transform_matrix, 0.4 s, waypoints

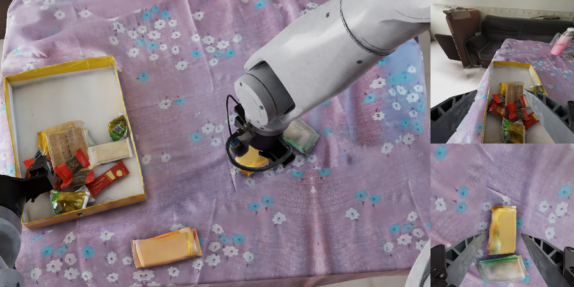R 341 -213 28, 0 0 -100, 98 19 0, 64. L 452 186 168, 80 -15 -58, -16 -99 4, 83. Camera 100 2 825, 34 -17 -93, -44 -90 0
right matrix: -0.191 0.982 0.002 0.341 0.982 0.191 0.004 -0.213 0.003 0.003 -1.000 0.028; gripper: 0.064
left matrix: 0.582 -0.158 0.798 0.452 -0.060 -0.987 -0.152 0.186 0.811 0.041 -0.584 0.168; gripper: 0.083

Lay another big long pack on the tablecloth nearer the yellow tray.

right matrix: -0.189 0.982 0.003 0.342 0.982 0.189 0.004 -0.214 0.003 0.003 -1.000 0.015
